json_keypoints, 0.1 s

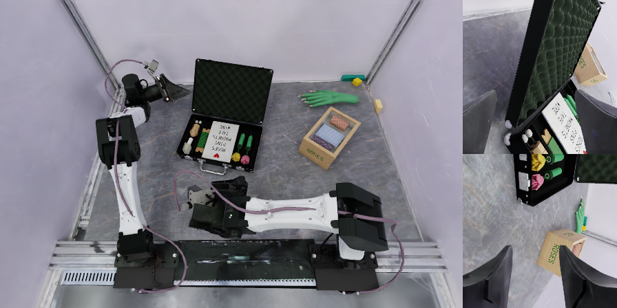R 185 18 138, 82 7 -57, 57 -13 81, 49. L 593 225 122, 47 -88 -1, -60 -33 73, 84. Camera -112 15 859, 49 3 -87, 1 -100 -3
{"right": {"points": [86.0, 9.6, 205.8, 164.9, 22.5, 109.9, 204.3, 13.4, 165.9]}, "left": {"points": [536.2, 330.9, 123.5, 561.8, 208.0, 159.8, 623.9, 242.3, 84.3]}}

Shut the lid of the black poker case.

{"right": {"points": [86.3, 10.6, 204.2, 164.6, 23.2, 107.7, 204.6, 14.3, 164.1]}, "left": {"points": [552.5, 289.5, 125.1, 578.5, 166.3, 160.0, 641.5, 202.1, 86.0]}}
